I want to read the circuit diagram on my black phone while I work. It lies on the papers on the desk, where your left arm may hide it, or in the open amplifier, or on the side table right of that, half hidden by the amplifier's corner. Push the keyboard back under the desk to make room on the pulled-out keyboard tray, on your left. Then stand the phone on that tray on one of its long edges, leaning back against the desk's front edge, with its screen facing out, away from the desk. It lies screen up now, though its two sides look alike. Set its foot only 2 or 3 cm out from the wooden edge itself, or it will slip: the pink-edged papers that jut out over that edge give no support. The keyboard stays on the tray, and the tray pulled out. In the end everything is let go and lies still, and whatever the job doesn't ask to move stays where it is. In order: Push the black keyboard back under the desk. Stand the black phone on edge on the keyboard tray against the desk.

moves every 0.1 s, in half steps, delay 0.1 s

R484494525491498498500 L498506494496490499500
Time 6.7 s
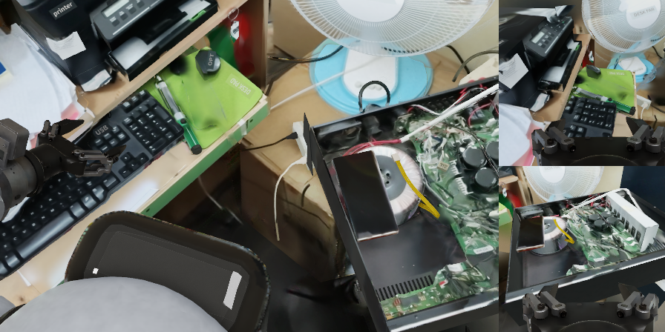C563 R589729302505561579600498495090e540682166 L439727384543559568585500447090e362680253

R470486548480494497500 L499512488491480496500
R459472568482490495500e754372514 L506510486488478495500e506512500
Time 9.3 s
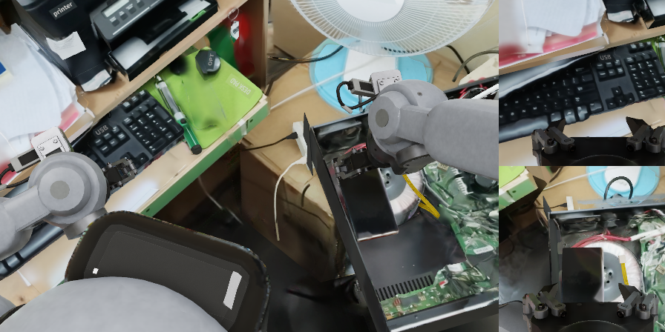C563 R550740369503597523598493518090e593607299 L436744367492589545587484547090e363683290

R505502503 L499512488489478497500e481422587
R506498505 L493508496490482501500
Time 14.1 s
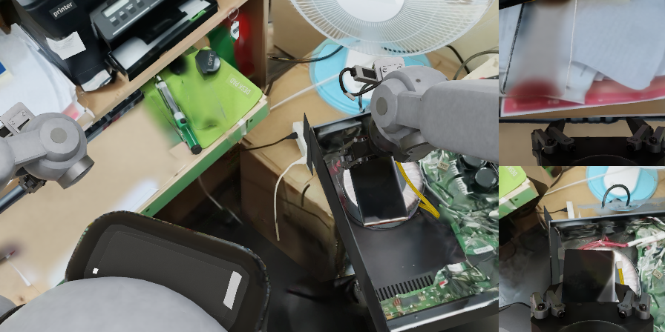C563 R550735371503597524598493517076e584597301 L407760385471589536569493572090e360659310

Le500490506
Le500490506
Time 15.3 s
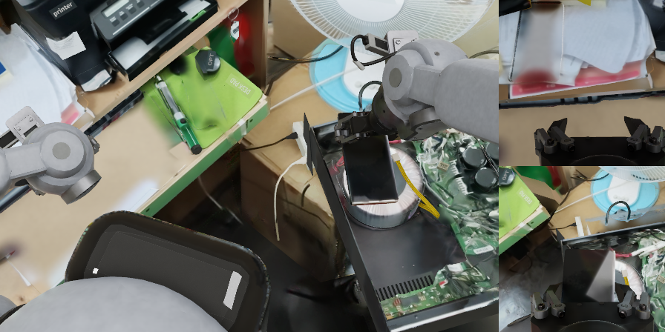C563 R545722376492596528599505509076e587593295 L418747379478587544577488563083e357653309

R465478529511518530490 L553460481510538493485
R461478532511518530490 L552462479510538493490
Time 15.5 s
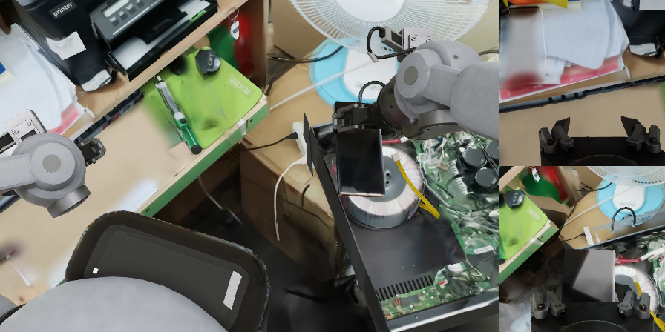C563 R541720379484593533599516502076e591595293 L423743378487585550584483551075e355647307

R461480532511520532490 L557460481510538493486
R461482530511520532490e549556482 L553460483510536493490
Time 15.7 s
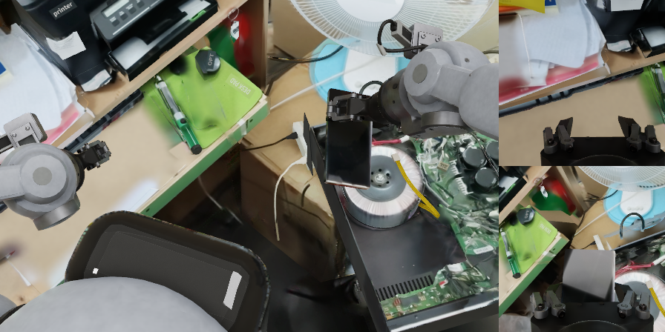C563 R538717383476589538596527496076e594597291 L429738377496583555590479539067e354642304

R460486526511518530490e553566481 L558460485512538490485
R457488523509518533490 L556460486510538493490
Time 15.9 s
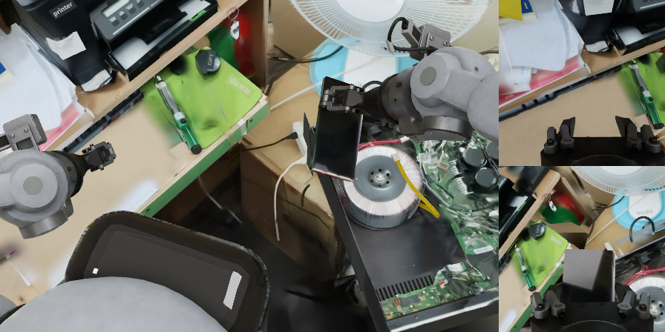C563 R534715386469584544592538491076e598602289 L434734376506580559593474525059e353636302

R454492522509518533490 L557460488510536493491
R456494521511520530490e536572488 L562458491512536492495
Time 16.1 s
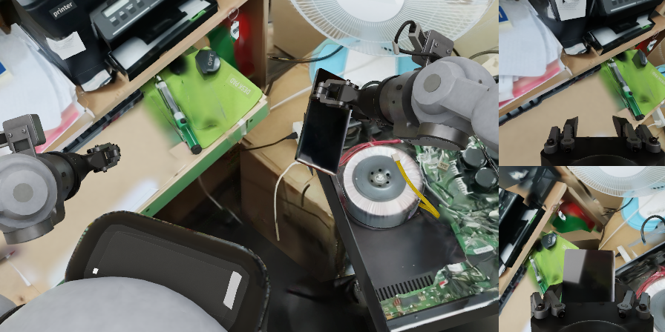C563 R530714389463579549586549487076e602608288 L440729376516577561595471511052e352631299

R454498515511520530490e538586487 L560458493510536493494
R451500512509518533490 L561458495510536493500
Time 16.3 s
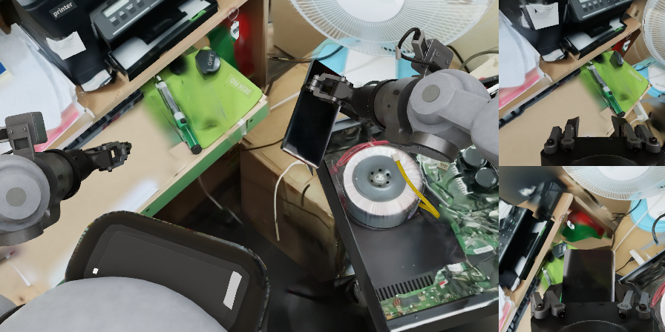C563 R526713391459572556579558483076e605615287 L446725375526574562595468497048e352627298

R466500506506510519490 L537470500507520496500
R470502504506510519490e516564491 L537474500507520496500
